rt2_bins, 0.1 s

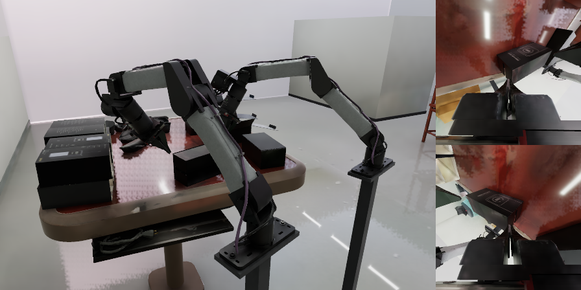R 386 76 110, 11 56 -82, 3 -83 -56, 0. L 400 299 115, 4 -56 -83, -6 -83 56, 0. Camera -371 769 469, 70 -62 -36, -67 -74 -1

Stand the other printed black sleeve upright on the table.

0 130 129 125 129 126 128 255 129 127 124 129 125 128 255
